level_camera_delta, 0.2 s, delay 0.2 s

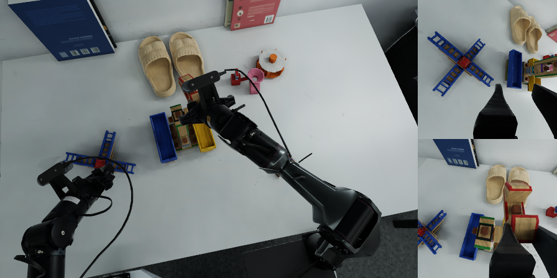R -27 683 310, -37 70 61, 89 9 44, 31. L -265 713 129, 11 74 66, 83 -44 36, 47. Camera 930, 0 96 29, 100 0 0

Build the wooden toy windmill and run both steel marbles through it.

R466496469500510492487 L500500500500500500501
